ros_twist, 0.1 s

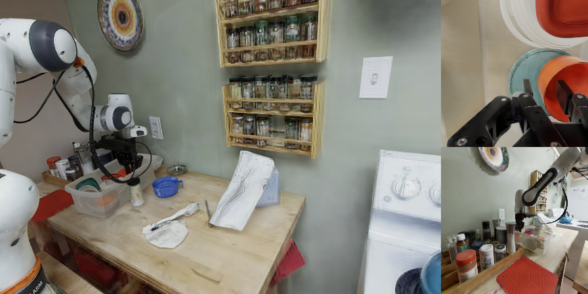R 534 292 63, -3 7 -100, -13 99 7, 33. Camera -72 -591 524, 78 52 -35, 52 -85 -8

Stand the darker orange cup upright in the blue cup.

twist: {linear: {x: -0.002, y: -0.001, z: -0.005}, angular: {x: 0.00, y: 0.00, z: 0.00}}
gripper: {position: 0.000}
